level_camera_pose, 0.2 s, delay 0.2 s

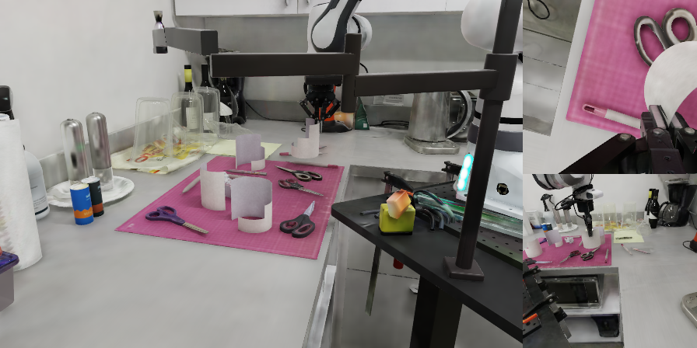R 173 265 1187, 1 100 2, -100 1 0, 4. Camera 413, 0 33 95, 100 0 0
R543566547501600502400501500004

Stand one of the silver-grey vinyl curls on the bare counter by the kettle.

R566566572500600500400500498000
